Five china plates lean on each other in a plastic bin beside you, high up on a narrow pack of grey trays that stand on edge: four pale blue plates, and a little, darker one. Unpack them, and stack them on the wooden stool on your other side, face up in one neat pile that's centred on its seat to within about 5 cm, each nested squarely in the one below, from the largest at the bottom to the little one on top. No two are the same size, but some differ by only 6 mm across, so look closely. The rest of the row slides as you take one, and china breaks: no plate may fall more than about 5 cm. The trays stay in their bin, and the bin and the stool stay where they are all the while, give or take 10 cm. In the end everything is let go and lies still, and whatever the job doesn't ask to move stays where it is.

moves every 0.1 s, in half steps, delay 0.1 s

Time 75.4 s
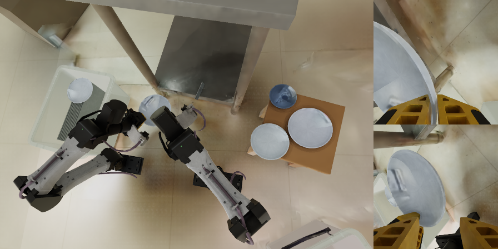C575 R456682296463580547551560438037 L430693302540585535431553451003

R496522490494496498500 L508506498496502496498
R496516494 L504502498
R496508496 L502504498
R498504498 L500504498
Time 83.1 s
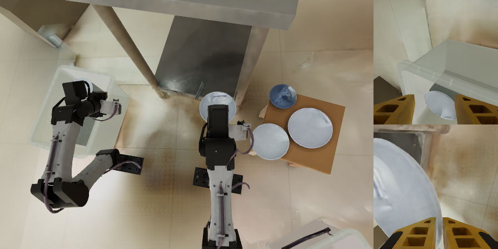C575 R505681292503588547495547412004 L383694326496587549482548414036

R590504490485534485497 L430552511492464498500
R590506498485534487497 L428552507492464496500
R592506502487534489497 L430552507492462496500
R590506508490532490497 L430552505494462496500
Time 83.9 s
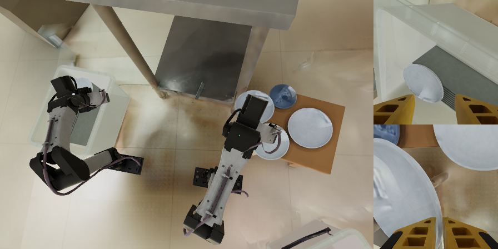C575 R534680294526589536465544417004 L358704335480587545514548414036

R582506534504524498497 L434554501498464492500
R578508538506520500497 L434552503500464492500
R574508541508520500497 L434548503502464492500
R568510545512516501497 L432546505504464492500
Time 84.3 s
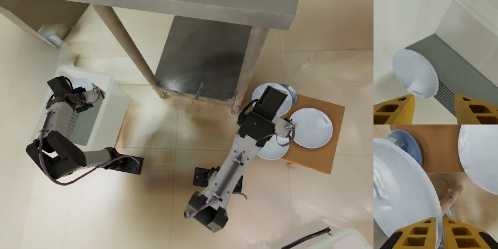C575 R547679301533587537457549424004 L347712337476587542529548417036

R562512547514516505497 L434542507506464492500
R542512532508512508497 L454528504506474494500
R533518528508510508497 L462526506506476494500
R531520529510510506497 L462526510506478496500
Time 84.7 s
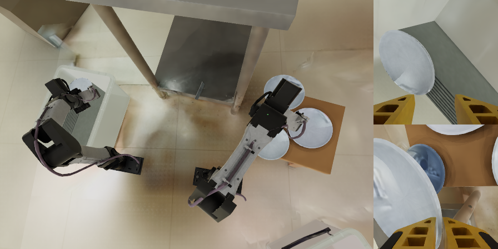C575 R555680307535585540454553429004 L339717338472587540541549423036

R533522528510510506497 L462532508506480494500
R521524515504508508497 L474522503504484496500
R514530509502508508497 L480518503504486496500
R512530507502506506497 L484518507504490496500
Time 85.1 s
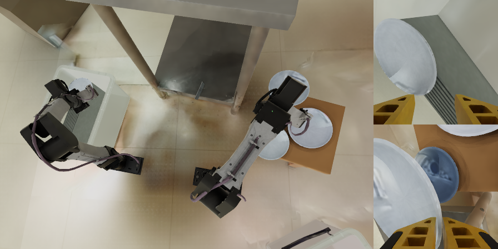C575 R559680311536582544453557432004 L335721339471587540546549426036

R512536505502506508497 L482520507502490496500
R508544502498506510497 L484520505502490496500
R504552500496506510497 L486518507504490498500
R502556498494506510497 L486516507504490498500
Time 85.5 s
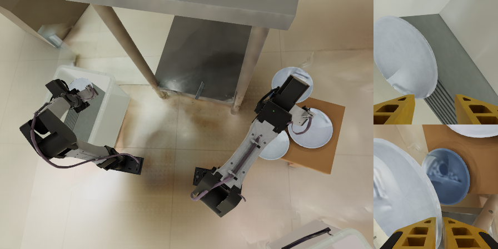C575 R561679313538580547454560435004 L333724341471587540547549427036

R502558496495506512497 L486520503502490498500
R502554496494506510497 L488516501502492498500
R500548494494506510497 L490510498502492498500
R498546490494504510497 L490506498502492498500
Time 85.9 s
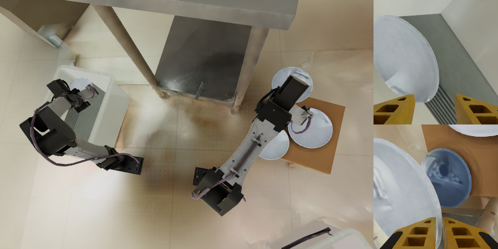C575 R562681314538580547453560435004 L332726342471587540548549427036

R498544490494504510497 L492506498502492498500
R498544490494504510497 L492506498502492498500
R500540492494506510497 L492504496502494498500
R500534494494504508497 L494504496
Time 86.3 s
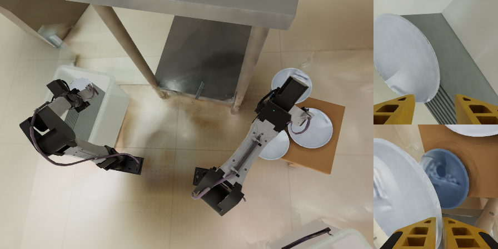C575 R561684313536581545451558435004 L332726342470587540549549428036

R500520496498502506497 L496502498
R500510498
hold
hold
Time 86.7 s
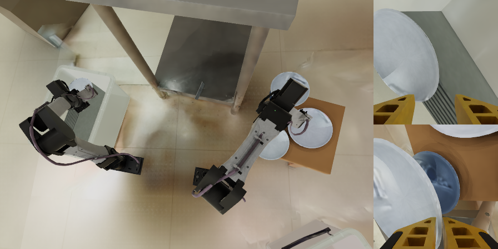C575 R561687313535583544449556435004 L331726341470587539551549429036

hold
hold
R496518494496500500497 L494518510
R494538490492498502497 L489534519
R491546488490498502497 L487546519
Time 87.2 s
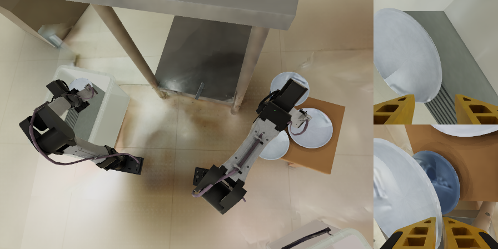C575 R561690312534583543448555434004 L330728343469586540550551430036

R494544492492498502497 L491544514
R496536496 L491536514
R498530496 L493530514502500498500
R498518498 L494526510
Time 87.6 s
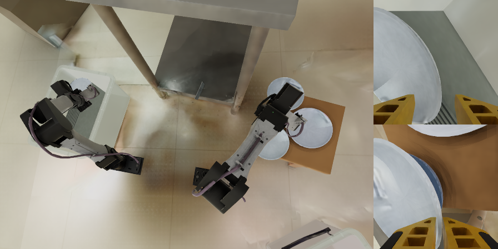C575 R560696311532585542447553433004 L328735346470587540551550430036

R500508498 L496524508
R500502500498498498517 L500516506
R500502500498498498517 L502508504
R500502498498498498512 L504502502
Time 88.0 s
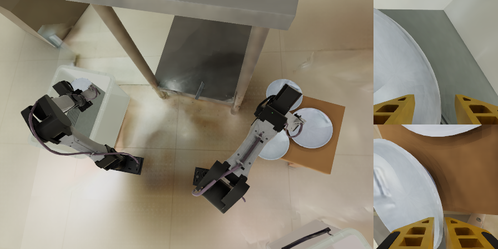C575 R560697311533585542448553433019 L327738347470587539551550430036

R498504498 L504500502
R498504498 L504500502
R498504498 L504500502
R498504498
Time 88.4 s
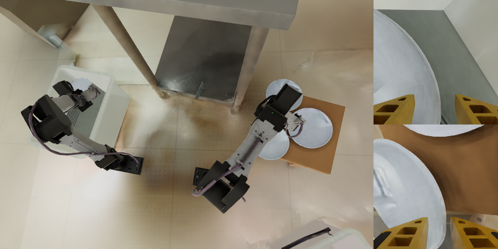C575 R560697311533585542448553433019 L327738347470587540551550430036

R500504498
L502500500500500500464
L502500500500500500464
L500500500500500500488
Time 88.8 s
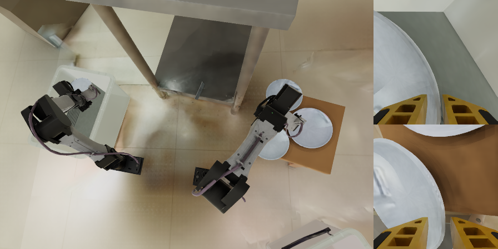C575 R560697311533585542448553433019 L326738347469586541552551432004

L508506496
L508506498
L508506496
R496490494 L506506496
R492478490 L506506496
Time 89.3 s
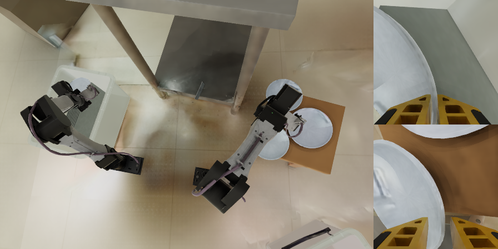C575 R560697311533585541448553432019 L326738347469586541552551432004

R489466488 L506506498
R494450492506500496500 L506506498
R496434494508500494500 L506486498502502504498
R498426496510500494500 L506468498508502506498
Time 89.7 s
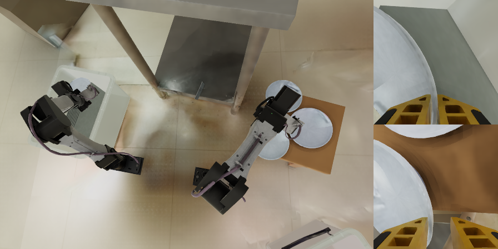C575 R557697307530588537447548430019 L326738347469586541552551432004

R500422498512500491500 L506446496510502508498
R498422500512500491500 L508428494510502510498
R500434504512498491500 L504406500512502509498
R504446508512500491500 L498396506515500511498
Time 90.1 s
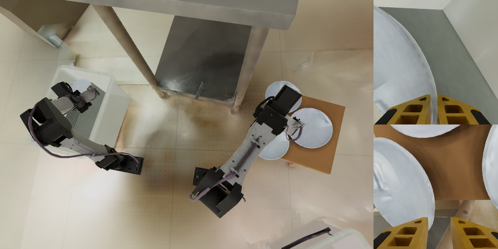C575 R556691306530588537447548430019 L328733344470586540552550431003

R506456508510500494500 L494402510515500511498
R504458508510500494500 L493412512515500511498
R506458510510500494500 L491418514513500511498
R506458510510500494500 L487418519513500511498
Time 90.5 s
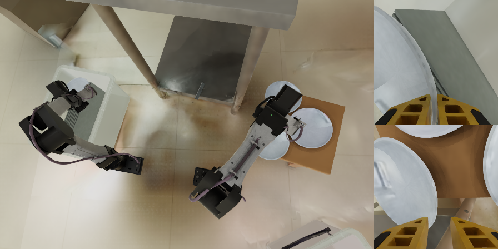C575 R556690306530587538447549430019 L330727342470587540552550431003

R504466508510500494500 L485418523515500511498
R500480502506500496500 L481416525517500513498
R498492502 L481418523517500513498
L483420523517500513498
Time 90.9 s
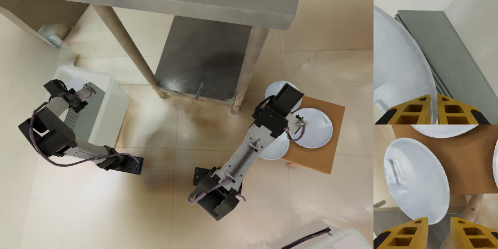C575 R557686307533585541449553432019 L331723341471587540552549430003

L483422523517500511498
L483424523515498511498
L481430525517500513498
L481434525517500513498
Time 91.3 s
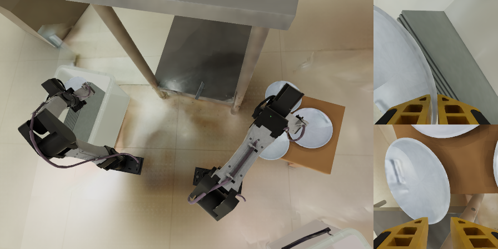C575 R557686307533585541449553432019 L331721341471587539552549430003

L481438523517500513498
L481438523517498513498
L481438523517498511498
L481438523517498511498
L483446521515500511498
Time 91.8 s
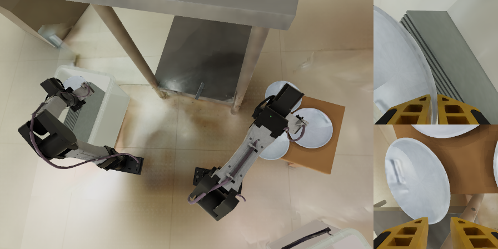C575 R557686307533585541449553432019 L330719342470586541551551431003

L489468513508500508498
L496490504
hold
hold
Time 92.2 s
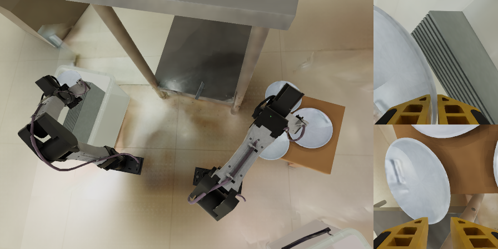C575 R557686307533585541449553432019 L329713344467582546549557434003

hold
R476500499498490500500 L524492493498508500498
R450500500496480500500 L549482488498516502498
R426498500494472500506 L571474481498524502498
R416502496494466500506 L583482474496528502498
R416508492492464500506 L589500468490530498498
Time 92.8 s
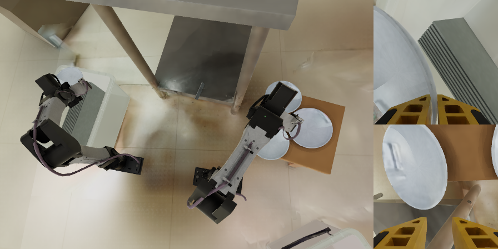C575 R550684308530585544454553428023 L335706344467580550542560431003

R413520490490462502500 L593512468488532497498
R409524488488462503505 L593514468488532497498
R407524488490460502500 L593514468490532496498
R409520486492460502505 L590516466490534496498
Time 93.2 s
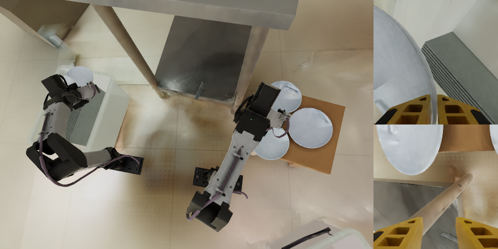C575 R536682308523585547470552420031 L350703340475581552527558423003

R411520486492460504500 L590518466488534497498
R411520484492460504505 L590522464488534497498
R409522484492460504500 L590522464488534497498
R409522482494458504500 L590524460488534497498
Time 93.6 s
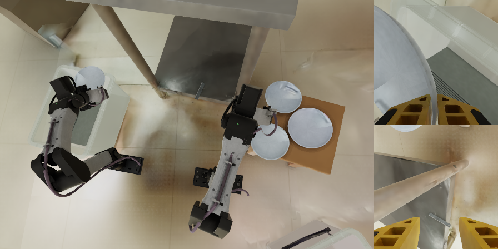C575 R523681308514585550486552416036 L364701337484582554512556418003

R411520480494458504500 L588524460488534497498
R413520476494458506500 L586524458488534497498
R413520476494458506500 L584526458488532495498
R413520474494458504500 L584526456488534495498
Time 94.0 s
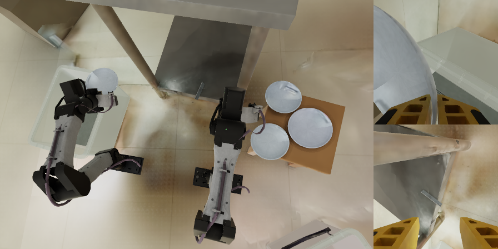C575 R510680307503585553503553415036 L378699332493583555496555416003

R413520472494456504500 L584526454488534495498
R414520470494458504500 L582526450488534497498
R416520468494458504500 L580524448488534497498
R418520466494456506500 L578524446488534497498
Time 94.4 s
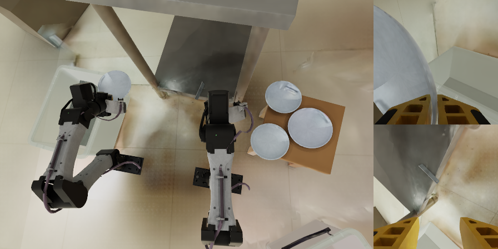C575 R497678305491583554520555419036 L391698327504584554480554418003

R418520464494456506500 L576524446488536497498
R418520464494456504500 L573524444488536495498
R418520462494456504500 L573524444488536495498
R420522462494456504500 L571522443488536495498
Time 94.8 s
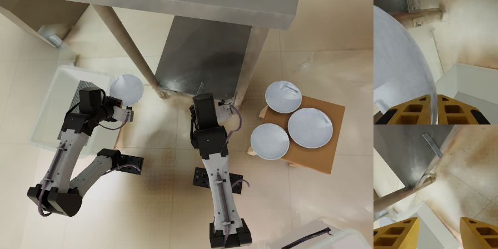C575 R484677302478582553536557426036 L404696320516584553464554424003

R422520462494456504500 L571522441488536495498
R422520462496456504500 L569520439488536495498
R422520464496458504500 L567518439488536495498
R447524470496470502500 L544522454486522497498
